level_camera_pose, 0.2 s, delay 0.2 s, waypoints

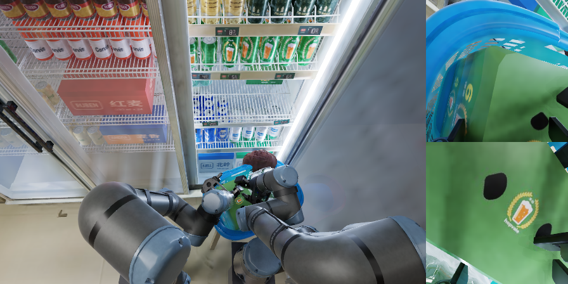R 163 1049 424, -33 92 21, -85 -39 35, 88. L 99 1050 379, 26 90 35, 72 -42 56, 88. Camera 984, 2 84 54, 100 -2 0
R541762356467592521415461535088 L525762345526590535572458556088

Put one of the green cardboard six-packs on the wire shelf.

R540746356466592520415461535088 L526746346528589535571456555087
